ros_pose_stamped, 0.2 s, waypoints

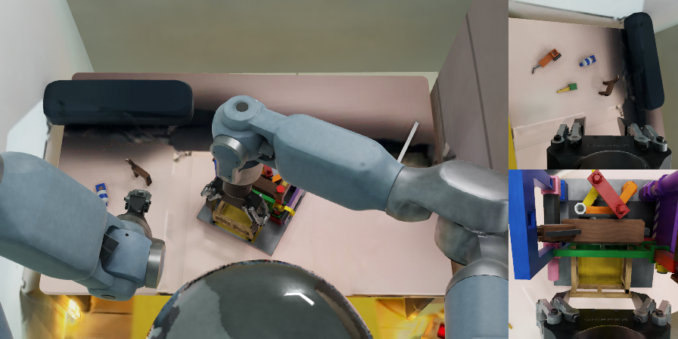R 451 -2 60, -13 10 -99, -56 -83 -1, 86. L 447 154 174, 57 0 -82, 79 -26 55, 47. Camera 5 8 1215, 43 -5 -90, -11 -99 0
right_pose: {position: {x: 0.4511, y: -0.0022, z: 0.0602}, orientation: {x: -0.952, y: 0.294, z: 0.077, w: 0.030}}
right_gripper: {position: 0.0857}
left_pose: {position: {x: 0.4474, y: 0.1543, z: 0.1738}, orientation: {x: 0.757, y: 0.580, z: 0.237, w: 0.184}}
left_gripper: {position: 0.0469}

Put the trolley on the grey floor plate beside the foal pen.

right_pose: {position: {x: 0.4500, y: -0.0039, z: 0.0498}, orientation: {x: -0.952, y: 0.296, z: 0.074, w: 0.030}}
right_gripper: {position: 0.0447}
left_pose: {position: {x: 0.4470, y: 0.1547, z: 0.1736}, orientation: {x: 0.757, y: 0.580, z: 0.237, w: 0.185}}
left_gripper: {position: 0.0477}
